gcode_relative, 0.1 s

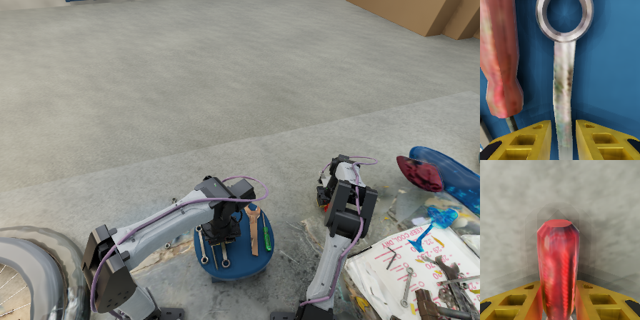R 422 -384 1, -1 0 -100, 4 -100 0, 21. L 190 21 159, -1 1 -100, 22 -98 -1, 17. Camera -88 -35 837, 67 1 -75, 3 -100 1

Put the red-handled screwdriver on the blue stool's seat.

T1 G91 G1 X0.0 Y0.0 Z0.0 A0.0 B0.0 C0.0 S0.0
T2 G91 G1 X0.0 Y0.0 Z0.0 A0.0 B0.0 C0.0 S25.4
